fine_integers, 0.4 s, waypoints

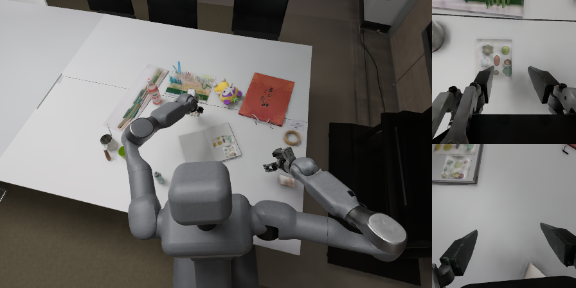R 352 -329 115, 47 24 -85, 46 -89 0, 87. L 746 75 62, 46 -11 -88, -24 -97 0, 49. Camera -139 -43 1278, 47 0 -88, -3 -100 -2
35226,-32874,11546,-28219,-6823,-8122,8744,74588,7475,6195,29688,-3538,7490,4876

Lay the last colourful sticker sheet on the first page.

35226,-32865,11553,-28223,-6824,-8108,8814,75974,7045,3722,29675,-3550,7480,3553
